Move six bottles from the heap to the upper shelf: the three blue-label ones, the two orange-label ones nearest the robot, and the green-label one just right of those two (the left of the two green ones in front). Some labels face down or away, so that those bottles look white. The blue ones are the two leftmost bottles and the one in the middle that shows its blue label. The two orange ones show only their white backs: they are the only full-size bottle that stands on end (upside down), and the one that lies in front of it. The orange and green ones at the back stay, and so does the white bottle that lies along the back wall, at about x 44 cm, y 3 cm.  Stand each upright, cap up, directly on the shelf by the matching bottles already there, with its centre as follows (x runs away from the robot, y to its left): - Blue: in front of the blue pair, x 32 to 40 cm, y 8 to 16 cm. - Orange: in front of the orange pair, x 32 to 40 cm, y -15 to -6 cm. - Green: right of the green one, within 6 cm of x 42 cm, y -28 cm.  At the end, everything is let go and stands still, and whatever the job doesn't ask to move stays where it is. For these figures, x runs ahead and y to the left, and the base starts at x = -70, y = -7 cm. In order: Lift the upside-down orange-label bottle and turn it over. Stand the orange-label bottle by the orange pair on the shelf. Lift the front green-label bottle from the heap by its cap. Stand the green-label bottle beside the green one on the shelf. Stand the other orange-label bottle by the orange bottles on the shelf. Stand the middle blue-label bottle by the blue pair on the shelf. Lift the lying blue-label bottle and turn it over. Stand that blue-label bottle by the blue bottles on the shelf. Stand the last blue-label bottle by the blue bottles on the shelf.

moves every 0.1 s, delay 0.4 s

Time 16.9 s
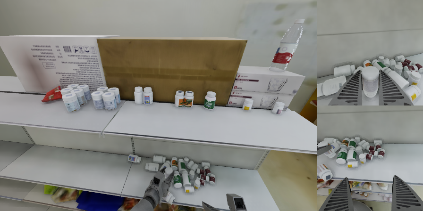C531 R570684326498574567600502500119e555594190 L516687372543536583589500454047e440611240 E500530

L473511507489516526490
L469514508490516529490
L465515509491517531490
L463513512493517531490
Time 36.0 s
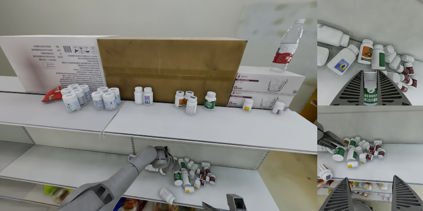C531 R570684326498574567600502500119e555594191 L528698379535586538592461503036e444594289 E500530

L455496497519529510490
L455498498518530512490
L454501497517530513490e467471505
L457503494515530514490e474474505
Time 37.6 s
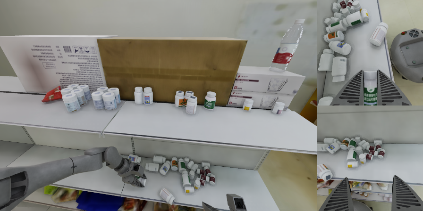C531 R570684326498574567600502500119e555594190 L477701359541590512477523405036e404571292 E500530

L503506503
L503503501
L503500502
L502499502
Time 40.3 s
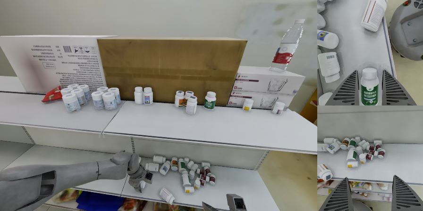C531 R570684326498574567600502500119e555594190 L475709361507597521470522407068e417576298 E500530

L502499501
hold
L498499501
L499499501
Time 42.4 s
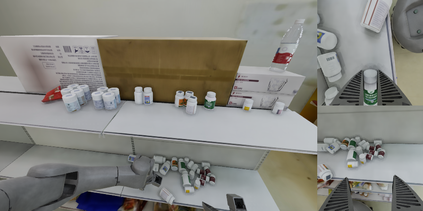C531 R570684326498574567600502500119e555594190 L477707360491596527470523407037e427578301 E500530

L533459460496504480490
L535459460495504480490
L535459461494505481490
L536459461494505481490
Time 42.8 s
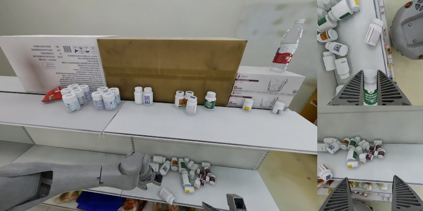C531 R570684326498574567600502500119e555594190 L485689351506596528471529409037e413573297 E500530

L536456463494504482490e478493474
L536456463494504482490
L537455463493504482490
L536453468493503482490
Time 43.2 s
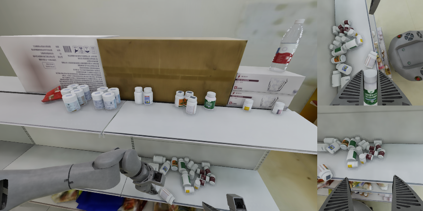C531 R570684326498574567600502500119e555594190 L501671337536591521475531408037e398568287 E500530

L536448477493503482490
L536446481493502483490
L535443487493501483490
L535442489493501482490
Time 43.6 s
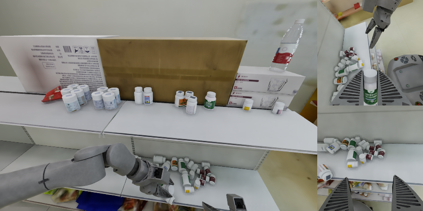C531 R570684326498574567600502500119e555594190 L516650325559580511479529407037e391565278 E500530

L534440492493500482490
L533439493493499483490e506516497
L532438494493499483490e509520498
L532440490491499483490
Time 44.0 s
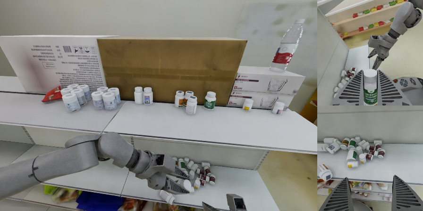C531 R570684326498574567600502500119e555594190 L530627318577563503484524404037e389564276 E500530

L530438496492498483490
L529436498492498484490
L529436503493496484490
L528436509494495484490
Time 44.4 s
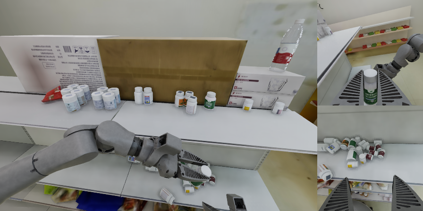C531 R570684326498574567600502500119e555594190 L543601316591542499491518402037e391568275 E500530

L527444521495493487490
L527452534496490489490e535524518
L526467549497488493490e539521521
L526479557498486496490
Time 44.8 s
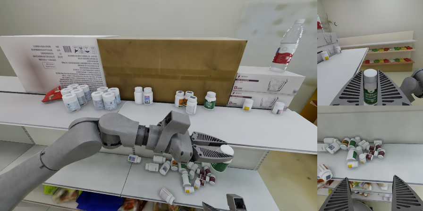C531 R570684326498574567600502500119e555594190 L554576318598521501499509400037e397576277 E500530

L524490562498485499490
L522494562498485500490
L521499563498484502490
L521502560498485503490
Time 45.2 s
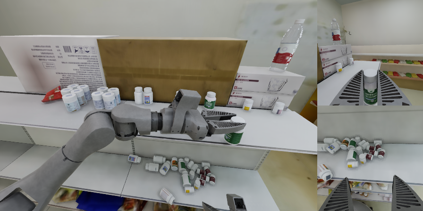C531 R570684326498574567600502500119e555594190 L564561335598509516516503401037e410584284 E500530

L518502551499487503490
L515502545499488503490e536498514
L512502532499492502490e529499509
L511501520498495501490
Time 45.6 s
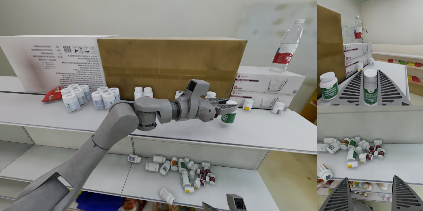C531 R570684326498574567600502500119e555594190 L572562362591512539539500408037e425585294 E500530

L506500510499497500490
L504498501
L502498499
L502498499
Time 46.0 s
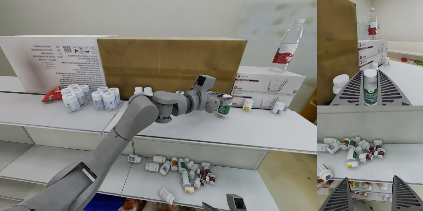C531 R570684326498574567600502500119e555594190 L576564379584517552553501415037e437584299 E500530

L502498499
L502498499
hold
hold
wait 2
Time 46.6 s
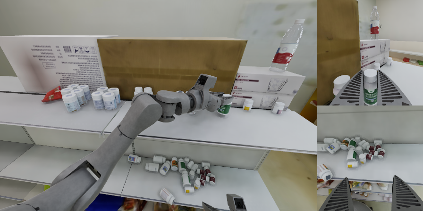C531 R570684326498574567600502500119e555594190 L577564381583517553554500416037e439584300 E500530

L504504503500500500506
L509509506
L508510504
L505508501
L502505500
L501503499
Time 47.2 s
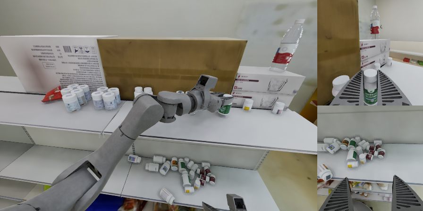C531 R570684326498574567600502500119e555594190 L578565382583517554554500416037e440584300 E500530

L500501499500501501514
L500501499500501501514
L500502500500500501509
L499503499
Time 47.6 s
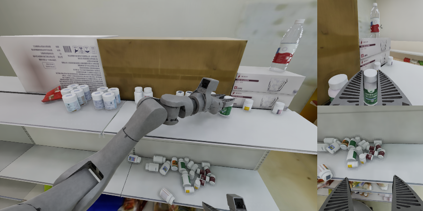C531 R570684326498574567600502500119e555594190 L580567382583517554554500416037e441584300 E500530

L499502500
hold
hold
hold
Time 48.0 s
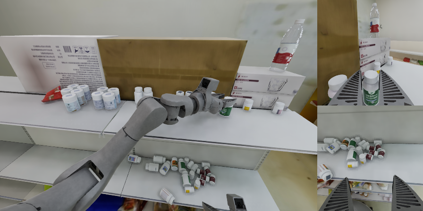C531 R570684326498574567600502500119e555594190 L580567382583517553554501416049e440584300 E500530

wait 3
L489496494
L478493488499500499500
L468495471502504501500
L462498457505508504500
L471509444512517511500
L483519436517524517500
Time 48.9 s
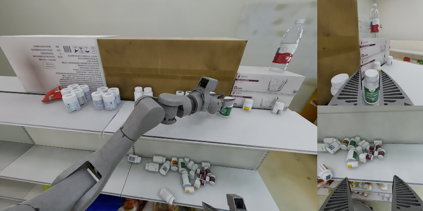C531 R570684326498574567600502500119e555594190 L577566381583517553554501416049e437584299 E500530

L487521440520526518507
L489519443520527518507
L488520444520527519500
L488520444521527518500
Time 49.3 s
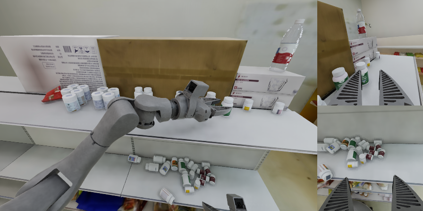C531 R570684326498574567600502500119e555594190 L566567361590521539537515408049e421581295 E500530

L486526446520527518500e494467511
L483531448520526519500e501472513
L483542463517519519500
L483551479514514519500
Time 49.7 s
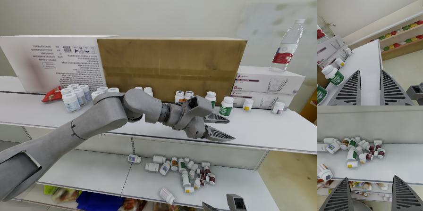C531 R570684326498574567600502500119e555594190 L563578335591539510491544411055e407563299 E500530

L482558492511509518500
L483561499510506517500
L481563503508503517500
L481563505507501517500
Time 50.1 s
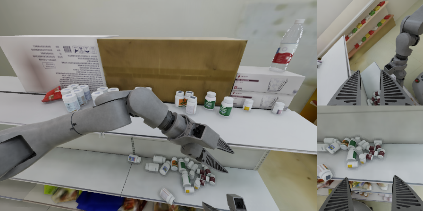C531 R570684326498574567600502500119e555594190 L556596317577563495451555433055e407553304 E500530

L481563506506499516500
L481562507506498515500
L479563511505495514500
L479562513505493514500
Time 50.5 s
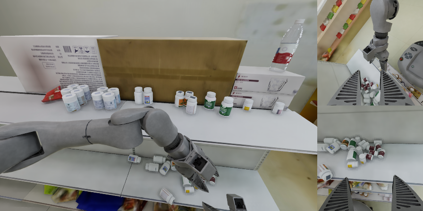C531 R570684326498574567600502500119e555594190 L547623316558582500433548444055e413551309 E500530

L479562516504491514500
L479562517503490514500e540513506
L478561518504488514500e543515503
L480557522505487513500
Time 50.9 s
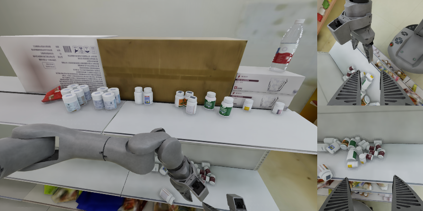C531 R570684326498574567600502500119e555594190 L538651321538592510426537443055e424555313 E500530

L483551518505488511500
L485545512505490510500
L490533507504493507500
L494523504503495504500
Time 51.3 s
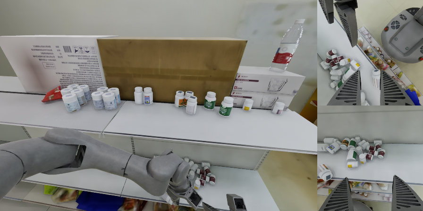C531 R570684326498574567600502500119e555594190 L527677330515597520430525433055e439562314 E500530

L497512501501497502500
L501504498
L502501498
L501501498
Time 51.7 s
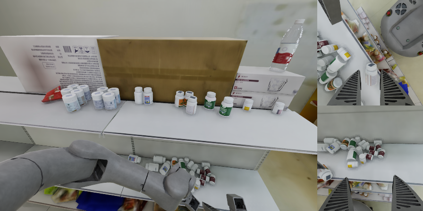C531 R570684326498574567600502500119e555594190 L520693336500596528437521425055e452570311 E500530

L501500498
L501500498
L501500498
L501500498
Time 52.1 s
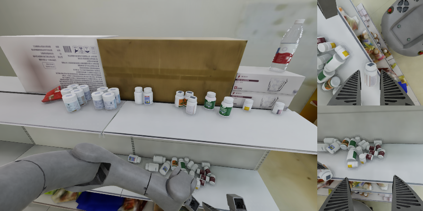C531 R570684326498574567600502500119e555594190 L520695336498596528438521425055e454571310 E500530

L501500498
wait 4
L500514502
L501527505
L501532506
L501531506
L500524505
L501519503
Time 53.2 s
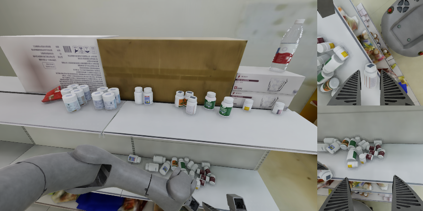C531 R570684326498574567600502500119e555594190 L520699337498596528438521424055e454573309 E500530

L502510502
L501503501
L501500502
L501500502
